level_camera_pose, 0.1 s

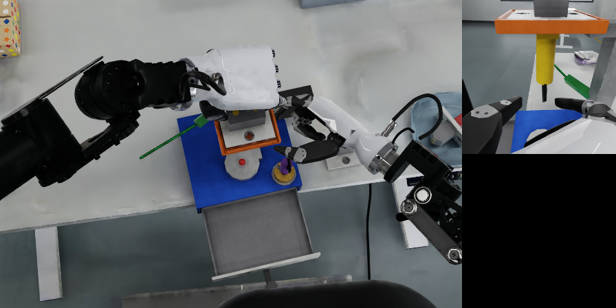R 68 976 321, -97 15 -18, -18 -1 98, 34, tips -15 117 192, -16 177 201, -26 128 150, -48 134 144, -69 139 137. L 20 875 323, 7 98 -20, 97 -2 23, 51, tips 57 120 194, 59 193 202, 60 136 146, 80 139 136, 101 145 128. Camera 1181, 0 96 29, 100 0 0
R517744330403515482482499598034t500500500i500500500m500500500r500500500l500500500 L505719331507598480597498523051t500500500i500500500m500500500r500500500l500500500

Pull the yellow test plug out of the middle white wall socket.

R516743331403515482481499598039 L504721330505598479597500523034t500499500
